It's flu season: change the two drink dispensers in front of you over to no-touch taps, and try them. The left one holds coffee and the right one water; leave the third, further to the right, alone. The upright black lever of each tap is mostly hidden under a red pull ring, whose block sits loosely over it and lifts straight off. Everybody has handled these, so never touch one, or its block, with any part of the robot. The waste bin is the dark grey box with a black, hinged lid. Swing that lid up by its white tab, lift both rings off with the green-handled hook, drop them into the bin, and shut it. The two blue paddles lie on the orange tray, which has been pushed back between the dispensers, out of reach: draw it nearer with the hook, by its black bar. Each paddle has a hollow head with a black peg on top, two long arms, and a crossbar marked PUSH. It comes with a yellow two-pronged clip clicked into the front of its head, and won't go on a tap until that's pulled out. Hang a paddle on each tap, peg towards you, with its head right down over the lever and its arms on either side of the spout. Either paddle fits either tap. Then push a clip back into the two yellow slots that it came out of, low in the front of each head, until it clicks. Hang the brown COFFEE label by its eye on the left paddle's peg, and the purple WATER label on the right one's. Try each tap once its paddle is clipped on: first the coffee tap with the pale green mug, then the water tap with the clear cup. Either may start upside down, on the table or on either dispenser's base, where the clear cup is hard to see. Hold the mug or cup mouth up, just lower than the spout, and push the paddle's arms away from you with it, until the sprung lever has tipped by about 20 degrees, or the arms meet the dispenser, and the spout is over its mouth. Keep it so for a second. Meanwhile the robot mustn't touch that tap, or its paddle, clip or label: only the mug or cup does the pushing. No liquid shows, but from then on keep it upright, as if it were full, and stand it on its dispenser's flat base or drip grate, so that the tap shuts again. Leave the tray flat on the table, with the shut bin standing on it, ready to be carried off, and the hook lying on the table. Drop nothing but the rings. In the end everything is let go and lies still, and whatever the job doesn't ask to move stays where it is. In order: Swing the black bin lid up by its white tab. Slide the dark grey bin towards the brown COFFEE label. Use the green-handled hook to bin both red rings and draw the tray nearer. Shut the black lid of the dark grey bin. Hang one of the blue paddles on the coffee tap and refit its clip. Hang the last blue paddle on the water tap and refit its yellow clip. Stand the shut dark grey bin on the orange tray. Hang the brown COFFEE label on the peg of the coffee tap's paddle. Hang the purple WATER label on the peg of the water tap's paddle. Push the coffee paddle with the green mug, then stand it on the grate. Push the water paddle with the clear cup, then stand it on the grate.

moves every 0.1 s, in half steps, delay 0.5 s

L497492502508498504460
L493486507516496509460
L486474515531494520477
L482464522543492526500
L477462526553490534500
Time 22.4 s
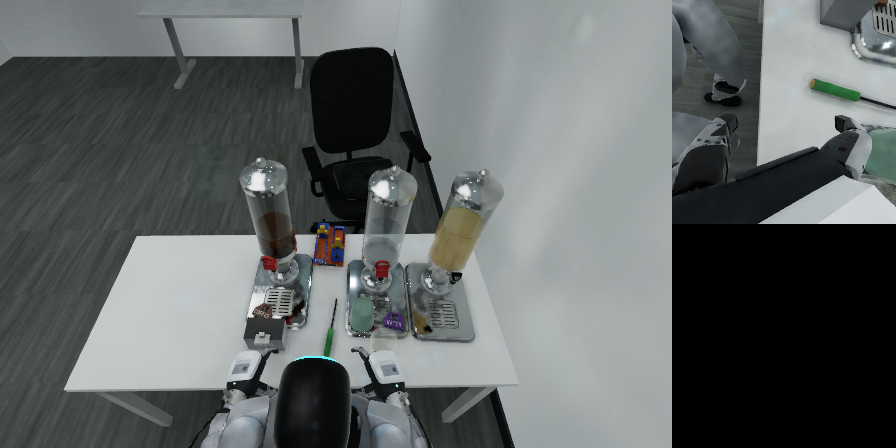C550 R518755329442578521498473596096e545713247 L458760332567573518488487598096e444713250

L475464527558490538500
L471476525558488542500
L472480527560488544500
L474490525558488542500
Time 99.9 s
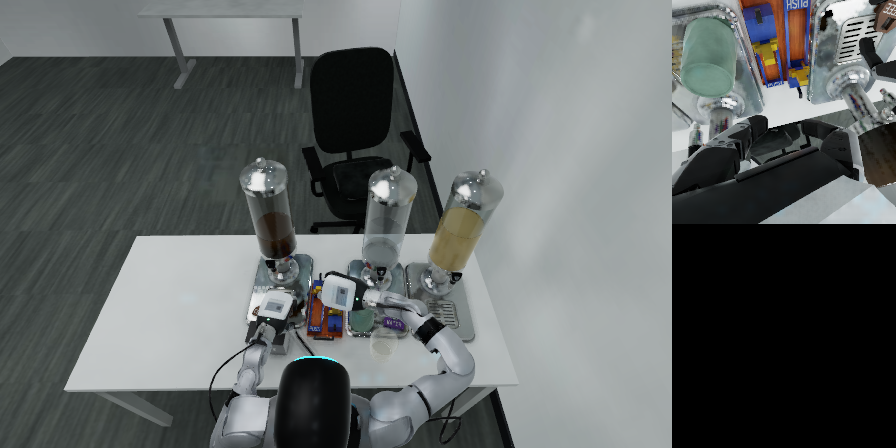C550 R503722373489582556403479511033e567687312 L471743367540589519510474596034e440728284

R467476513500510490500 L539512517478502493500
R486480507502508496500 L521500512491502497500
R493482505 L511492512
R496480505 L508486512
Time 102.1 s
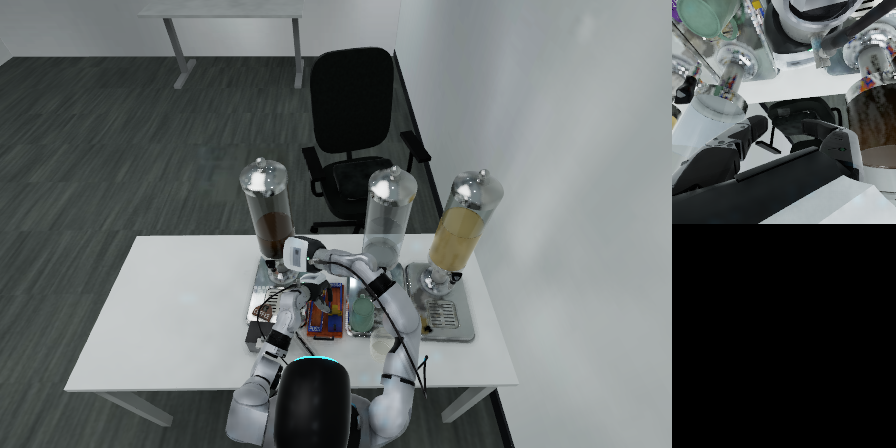C550 R487703389526581552405511530033e538671330 L499753383558577475512523597034e459721318

L507518495
L502516496
L499514496
L499510496
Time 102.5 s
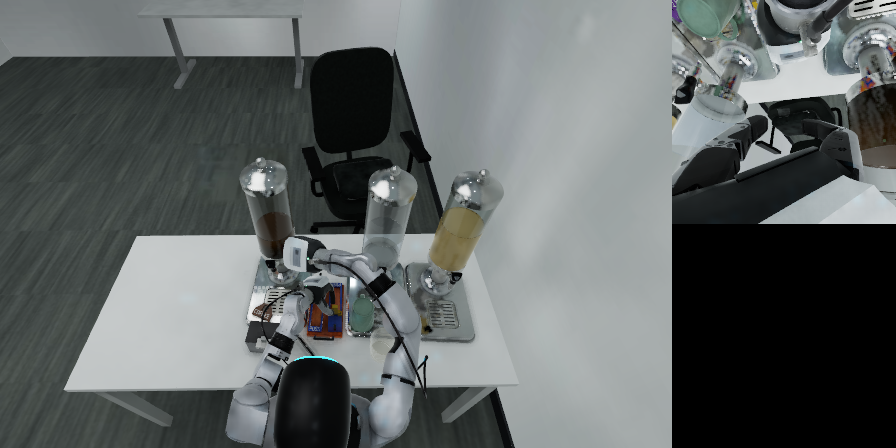C550 R487703389526581552405511530033e538671330 L500756382558578475511523597034e460722317

L501508497
L499508498
L499508498
L499506498
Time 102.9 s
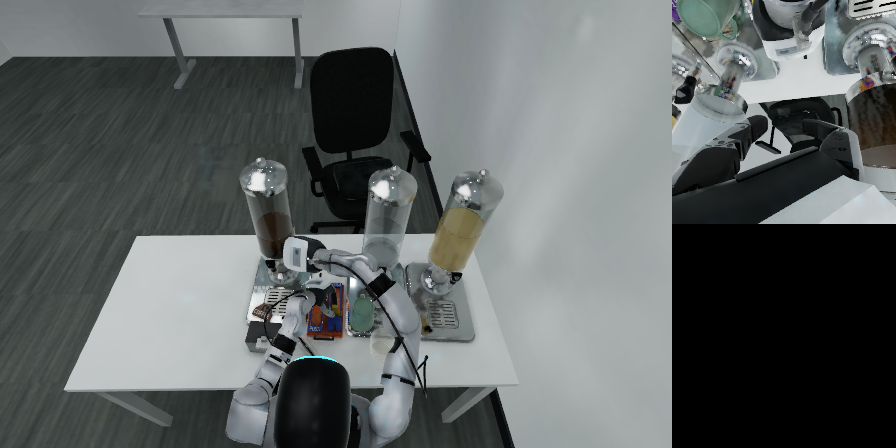C550 R487703389526581552405511530033e538671330 L502758382558578475512523597034e461723317

L499504498
L499504498
hold
hold
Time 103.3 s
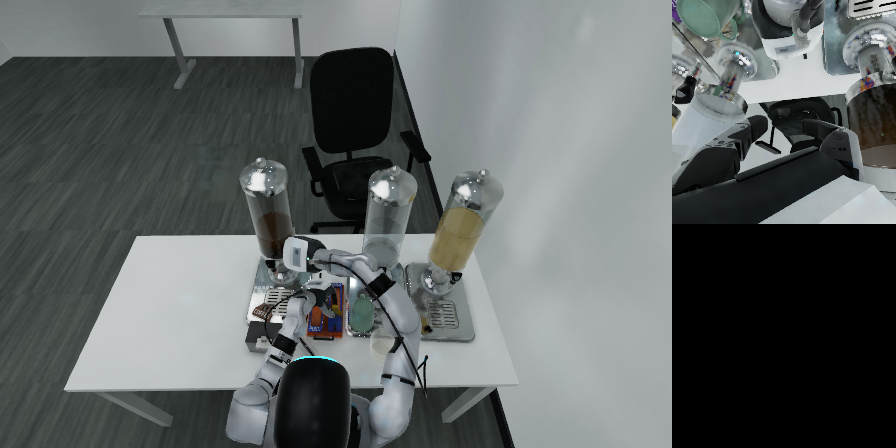C550 R487703389526581552405511530033e538671330 L502759381558578475511523597034e461723317

hold
R500502500500500500531 L500500500500500500466
R500502500500500500531 L500500500500500500466
R502504499500500500518 L500500500499500498493
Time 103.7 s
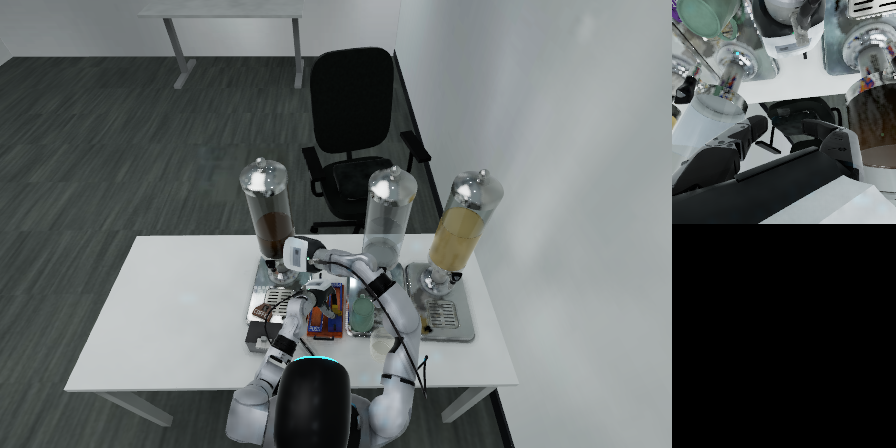C550 R487703389526581552405511530033e538671330 L502759381558578475511523597034e461723316

R502504499499500498506 L500500500499500498493
R503506501 L500500500500500500493
R506510501
R506510501498502497500
R507510500
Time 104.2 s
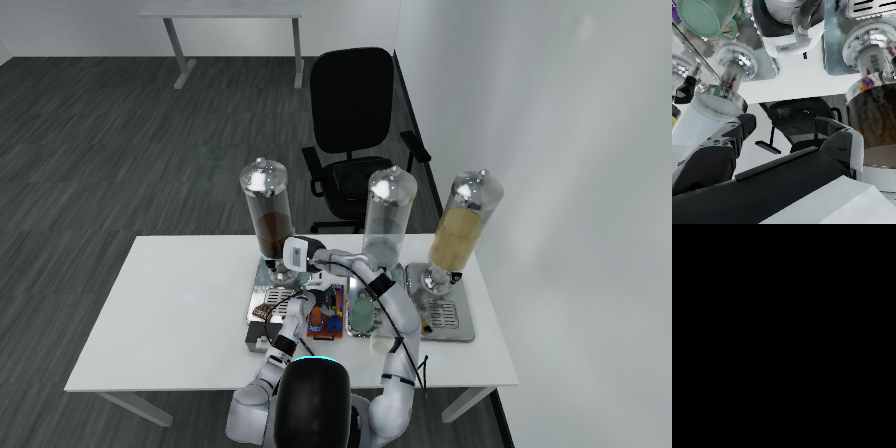C550 R487703389526581552405511530059e538671330 L502759381558578475511523597012e461723316

R507514500495502496500 L500476500
R507512500 L499454498
R510514500 L498434489513510505493
R507510500498502497500 L495420486530518511493
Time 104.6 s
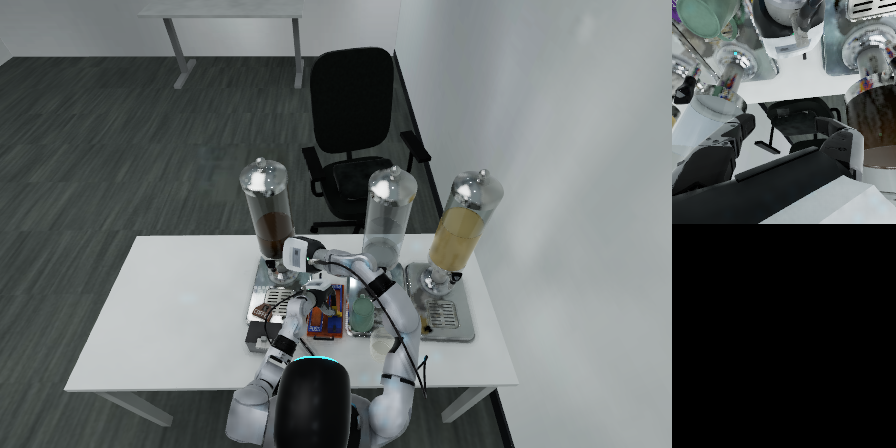C550 R487703389526581552405511529060e538671330 L502759381558578475511523597012e461723316

R507510500 L491436477548530520493
R507514500497502495500 L492458467556538525493
R506514498497500495500 L495468465561544528493
R507514500497502495500 L498460470564546526493
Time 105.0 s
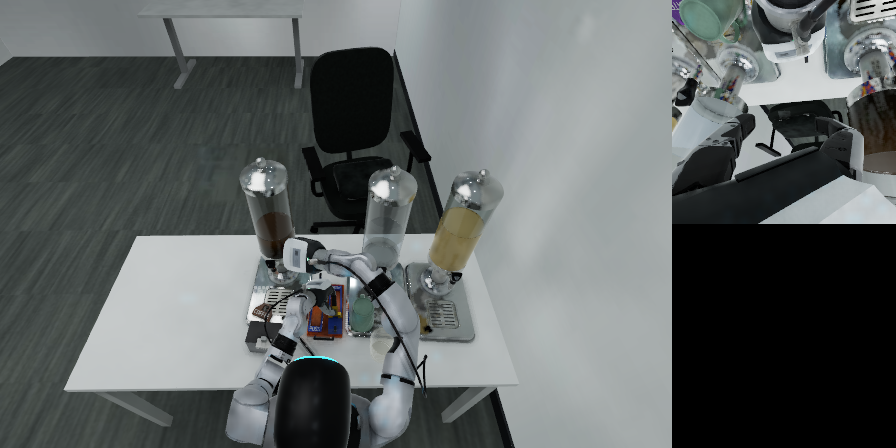C550 R487705389527582551405512530060e538671330 L502756380558577473512525596012e460723316

R508512502 L502452472564546526493
R507510500498502497500 L504450471564546526493
R507510500497502495500 L508446473563546524493
R507512500497502495500 L511442473562548523493
